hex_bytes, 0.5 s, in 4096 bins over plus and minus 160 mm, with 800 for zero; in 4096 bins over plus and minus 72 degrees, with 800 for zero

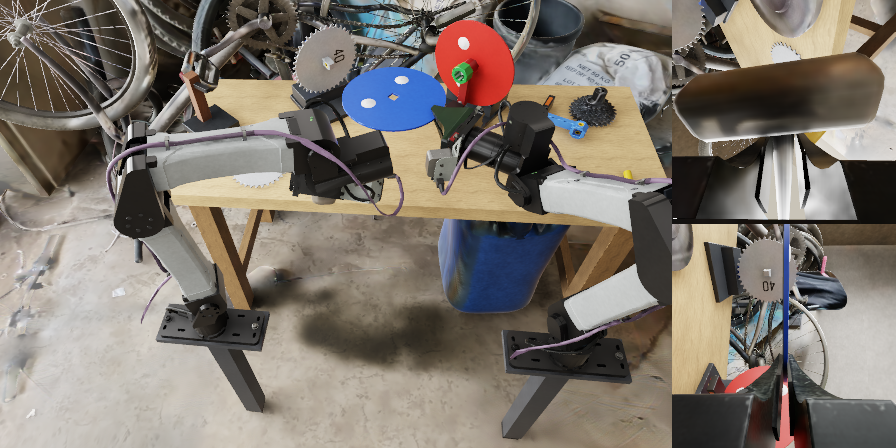R 149 599 732, -80 1 60, 0 -100 1, 4. L -104 634 637, -11 68 73, -20 70 -69, 21. Camera 1332, -5 78 62, 100 6 0

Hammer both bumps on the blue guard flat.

800800800800800800FFF83D528A859F57BE7B0FFF
